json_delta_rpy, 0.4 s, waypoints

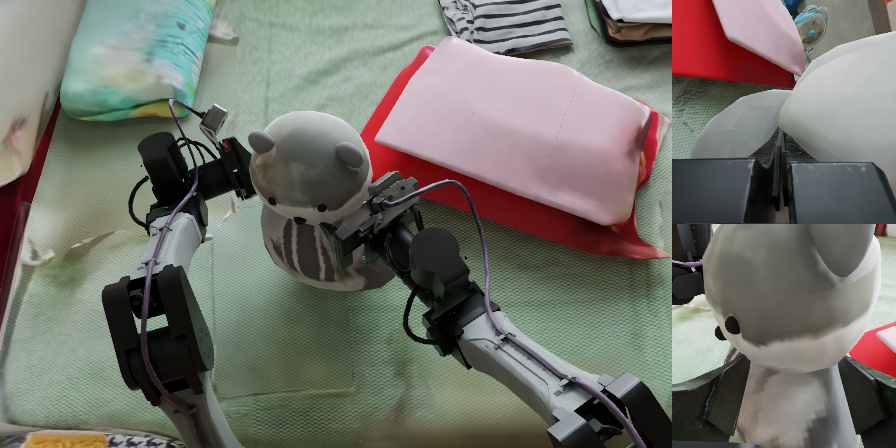R 403 85 253, 74 67 3, 67 -74 -6, 87. L 495 199 211, 45 -89 -6, -45 -29 85, 0. Camera 0 -3 960, 47 13 -87, 6 -99 -12

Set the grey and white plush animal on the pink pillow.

{"right": {"position": {"x": -0.9, "y": 1.7, "z": 34.6}, "rotation": {"roll": 3.4, "pitch": -4.5, "yaw": 1.3}}, "left": {"position": {"x": -14.6, "y": -14.0, "z": 28.1}, "rotation": {"roll": 0.5, "pitch": -3.2, "yaw": -3.8}}}
